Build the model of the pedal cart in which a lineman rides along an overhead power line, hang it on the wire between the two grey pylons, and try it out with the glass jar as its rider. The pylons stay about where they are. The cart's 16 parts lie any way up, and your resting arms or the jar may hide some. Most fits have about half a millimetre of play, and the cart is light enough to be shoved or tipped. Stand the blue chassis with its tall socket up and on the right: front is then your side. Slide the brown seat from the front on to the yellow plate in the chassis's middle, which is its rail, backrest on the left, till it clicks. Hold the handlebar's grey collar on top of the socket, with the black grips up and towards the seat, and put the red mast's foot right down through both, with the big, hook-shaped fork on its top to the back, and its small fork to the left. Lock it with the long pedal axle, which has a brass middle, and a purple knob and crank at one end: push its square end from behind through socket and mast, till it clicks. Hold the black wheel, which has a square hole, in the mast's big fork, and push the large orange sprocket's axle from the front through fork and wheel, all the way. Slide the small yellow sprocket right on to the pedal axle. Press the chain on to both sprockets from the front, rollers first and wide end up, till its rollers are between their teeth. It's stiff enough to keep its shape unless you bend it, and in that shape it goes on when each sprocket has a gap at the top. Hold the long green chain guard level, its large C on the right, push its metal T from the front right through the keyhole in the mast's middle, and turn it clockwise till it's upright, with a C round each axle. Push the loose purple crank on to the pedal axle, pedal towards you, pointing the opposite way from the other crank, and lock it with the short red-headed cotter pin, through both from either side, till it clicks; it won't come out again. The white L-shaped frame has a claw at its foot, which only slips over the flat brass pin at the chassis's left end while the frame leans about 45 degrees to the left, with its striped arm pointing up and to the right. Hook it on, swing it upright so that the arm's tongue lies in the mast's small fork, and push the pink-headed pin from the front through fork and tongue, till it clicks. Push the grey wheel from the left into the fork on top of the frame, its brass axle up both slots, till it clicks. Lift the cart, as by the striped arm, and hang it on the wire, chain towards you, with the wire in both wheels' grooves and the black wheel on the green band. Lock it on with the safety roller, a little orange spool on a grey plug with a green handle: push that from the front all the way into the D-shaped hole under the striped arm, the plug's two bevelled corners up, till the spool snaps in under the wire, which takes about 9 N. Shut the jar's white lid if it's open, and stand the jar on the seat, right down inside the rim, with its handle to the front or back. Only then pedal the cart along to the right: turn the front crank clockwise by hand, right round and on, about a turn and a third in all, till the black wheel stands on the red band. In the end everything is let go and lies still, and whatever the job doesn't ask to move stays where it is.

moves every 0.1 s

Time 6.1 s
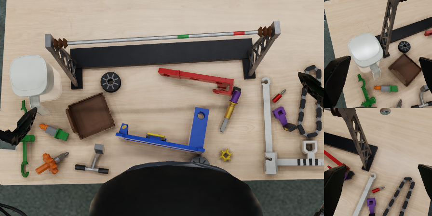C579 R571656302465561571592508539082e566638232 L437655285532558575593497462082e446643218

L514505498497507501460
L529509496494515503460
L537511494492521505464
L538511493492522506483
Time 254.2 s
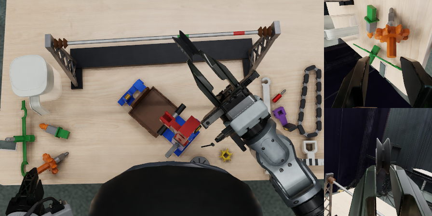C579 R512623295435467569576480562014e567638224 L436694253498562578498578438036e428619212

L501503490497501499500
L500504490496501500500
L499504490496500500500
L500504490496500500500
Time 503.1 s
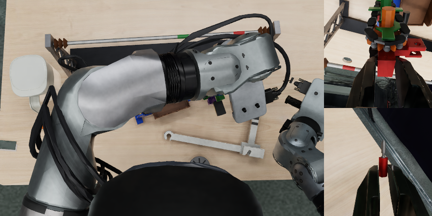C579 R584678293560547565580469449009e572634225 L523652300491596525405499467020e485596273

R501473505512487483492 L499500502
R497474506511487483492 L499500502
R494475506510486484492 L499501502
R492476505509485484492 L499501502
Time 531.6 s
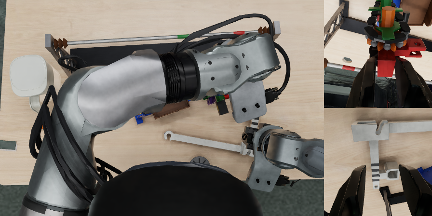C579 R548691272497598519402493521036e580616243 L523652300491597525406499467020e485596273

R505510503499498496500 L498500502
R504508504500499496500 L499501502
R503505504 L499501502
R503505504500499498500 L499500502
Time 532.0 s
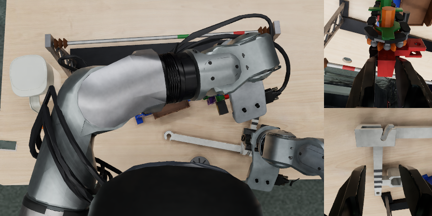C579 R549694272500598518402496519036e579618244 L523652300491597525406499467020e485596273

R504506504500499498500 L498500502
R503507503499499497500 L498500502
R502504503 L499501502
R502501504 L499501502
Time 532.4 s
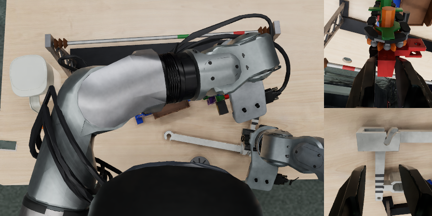C579 R549696272502599516402499518036e578619245 L523652300491597525406499467020e485596273

R502499504 L499500502
R501498504 L498500502
R501498504 L498500502
R500498504 L499501502
R500498504 L499501502
R500498504 L499500502
R500498504 L498500502
R500498504 L498501502
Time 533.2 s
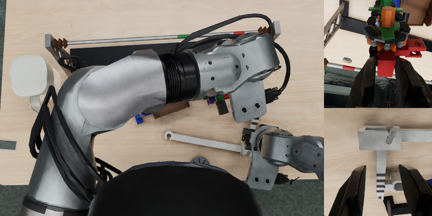C579 R549696273502599517402499518036e578619245 L523652300491597525406499467020e485596273

R500499503 L499501502
R500499502 L499500502
L498500502
L498501502
R501507503 L499501502
R501514504 L499500502
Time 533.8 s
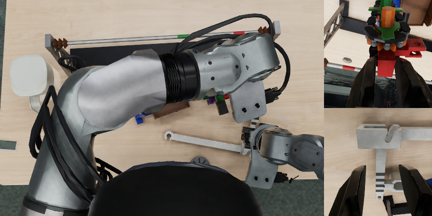C579 R549696273502599517402499518036e578620245 L523652300491597525406499467020e485596273

R502513503 L499500502
R504511503 L498501502
R503511503 L498500502
R502511502 L499500502
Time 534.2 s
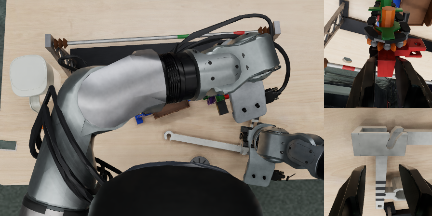C579 R549701274502599517402499518036e575623246 L523652300491597525406499467020e485596273

R502509502 L499501502
R502508502 L499500502
R502509502 L498500502
R502507502 L498501502
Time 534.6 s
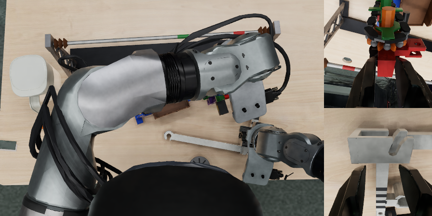C579 R550704275502599517402499518036e574624246 L523652300491597525406499467020e485596273

R502506501 L499501502
R502504501 L499500502
R501503501 L499500502
L498501502
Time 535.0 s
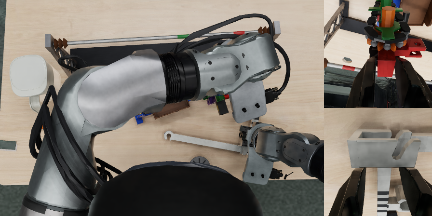C579 R550705275503599517402499518036e573625247 L523652300491597525406499467020e485596273

R500501501501500500463 L498501502
R500501500501500500463 L499501502
R500500500501500500478 L499500502
R500501499500500500487 L498500502
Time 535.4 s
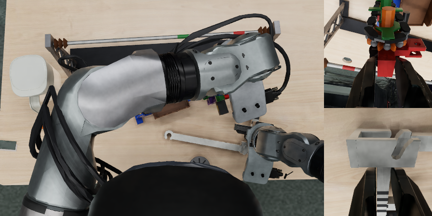C579 R550705275503598518402499518014e573625247 L523652300491597525406499467020e485596273

R500501499500500500487 L498501502
R500501499500500500487 L499501502
L499500502
L498500502
L498501502
L499501502
L499500502
L499500502
L498501502
L498500502
R500496499 L499501501
R500492499 L500501500
R499485498 L500501500500500500520
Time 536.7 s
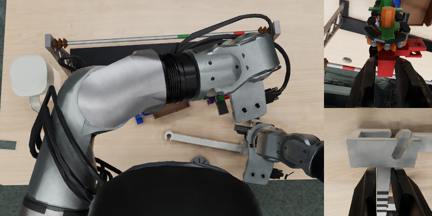C579 R550704275503598518402499518014e574625246 L523652300491597525406499467020e485596273

R499480500 L499500500500500500520
R498480500 L499499501500500500515
R496481501 L497494507503498500500
R489485496501505502490 L498489507503497500500
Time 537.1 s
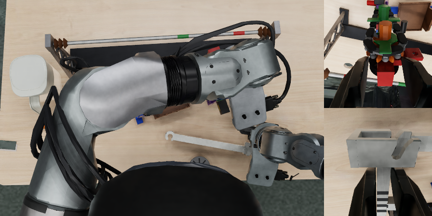C579 R550698274504598518402500518014e577621245 L524653297491597522404498470038e485596273

R482489490502509503490 L498485506503497500500
R475489482502516503490 L499478505503497499500e499481497
R472487477502519502490 L499474504504498499500e499478497
R466486480501517507490 L497478504503497500500
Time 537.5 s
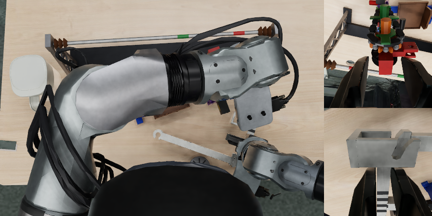C579 R542695266504598517407498536014e577625241 L525648296492597522404499471038e485592272

R463488485500512512490 L497483504503497500500
R472491493500507511490 L497486507503497500500
R470494492499504514490 L497484506501497496500
R464495491498502517490 L496482504498496492500
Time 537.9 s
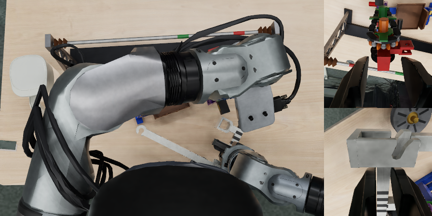C579 R532693263492598517411485544014e575628239 L524645295493598520405500470038e483589272

R469495492498501515490 L496483504499497493500
R468495492497500516490 L497479500496496490500e483485499
R463495491497500518490 L496474498493495487500e477484499
R468495492497500515490 L495477499494495489500
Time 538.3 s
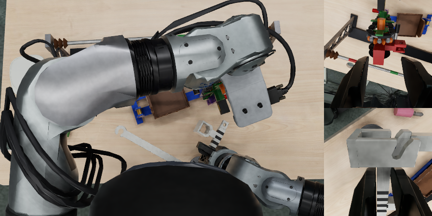C579 R520691261474595515416470545014e573630237 L522639293504599511407507465038e477586273

R468496492496500515490 L497479496493496488500
R465495492496499517490 L496476496493495487500
R468496492496499515490 L495478498494495488500
R468495493495499514490 L496480496493496489500
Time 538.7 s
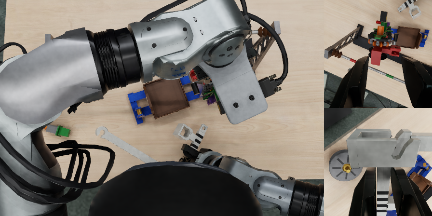C579 R510690259458590512422458546014e570633238 L521633290517599500410516460038e469585273

R463494493494499515490 L496479496492495488500
R464493494495498514490 L495479497492495489500
R463491496495498514490 L495479496492495489500
R461489497494498515490 L494479496491495489500
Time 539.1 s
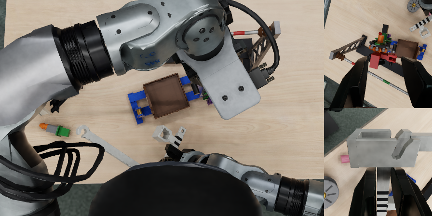C579 R498689258445583507429449548014e566636239 L519628288530595489414522454038e463585272

R461489497493499515490e481511502 L493479496491495490500
R460485497493500516490e481510502 L494479495490496489500e484495494
R461482499492501517490 L493477495489495488500e483496493
R467483499493500514490 L493481497491495490500
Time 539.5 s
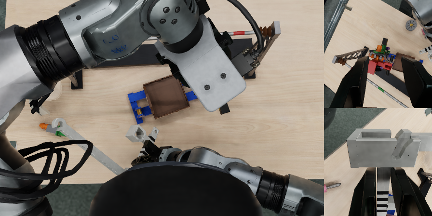C579 R486686258433574502437442552014e560639240 L517623285541589479418525448038e458585271

R468479501492501516490 L492480496490494490500
R466474502491502518490 L490477494487494488500
R474478501493502515490 L492481496490496491500
R476474504493502515490 L493481495490496490500
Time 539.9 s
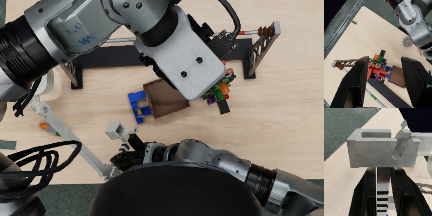C579 R476679259421561498450437560014e555641242 L514617282553578467425526439038e452586269

R476469506492503518490 L491479494488495489500
R473462510490504522490 L487476493484493487500
R476460512490505522490 L487475492483494487500
R481457516490505522490 L486476492482494488500
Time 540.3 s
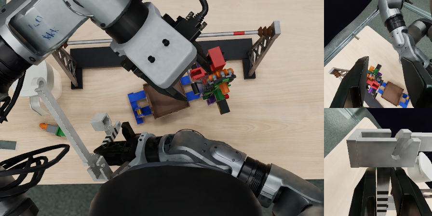C579 R469670263410543498468435569014e552641243 L510610279566562457432523430038e446589267

R484454518490505523490 L486477492482494488500
R488453521490505523490 L486479492482494489500
R491453522491505522490 L486480493482494489500
R494463516494503517490 L490485496488496493500
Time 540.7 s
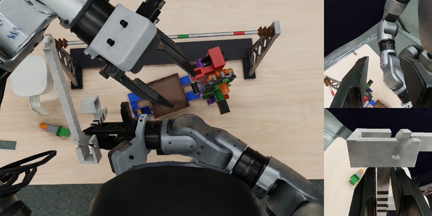C579 R466658270402522501487438577014e550641245 L506604276576542450440514421038e441591263

R496468513495502514490 L489486496487495493500
R497470512495502513490 L487485495485494492500
R498472511496502512490 L483485495481493491500
R498477508498501510490 L483485494481494491500
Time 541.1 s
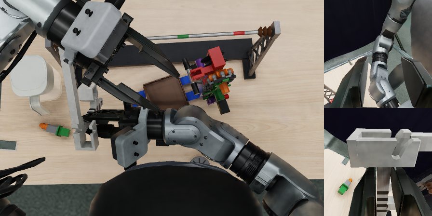C579 R466652274401513504496441581014e549641246 L502601275582526449446505416038e437593260

R498482504499500507490 L483486495480493491500
R497485501500499505490 L482487495480493491500
R497487500500499504490 L482488496480492492500
R497488499501499504490 L482490497480492492500
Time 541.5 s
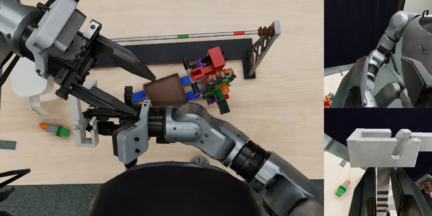C579 R466650276401510505498442582014e549641246 L496597273588504452453490412038e432594254

R497488499501499504490 L481493498480492492500
R497488499501499504490 L481495498480492492500
R497488499501499504490 L481496500480491493500
R497488499501499504490 L481498501480490493500
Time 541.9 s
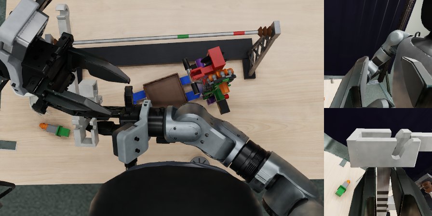C579 R466651276401510505498442582014e549641246 L489595272592485463460473413038e428595247

R497488499501499504490 L480500502480489493500e491509478
R497488499501499504490 L480502502480489493500
R497490499501499504490 L481496502486489494500
R498493499 L483484502494490494500
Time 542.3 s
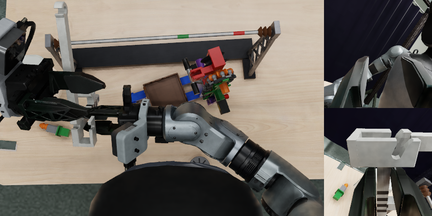C579 R465648275400507504499442581014e549640246 L481600273593466487470446422038e425603237

R499496499 L482487505494488495500
L481493507490487495500
L481499508488486496500
L481503509487487496500
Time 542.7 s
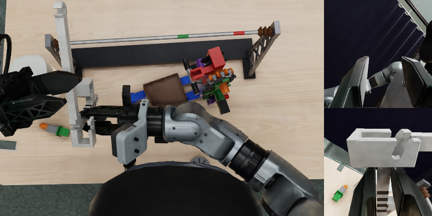C579 R465648275400507504499441581014e549640246 L474600276590457508477437426038e425614229

L481509510486486497500
L482513512485486497500
L482519513485485497500
L482525515485485497500
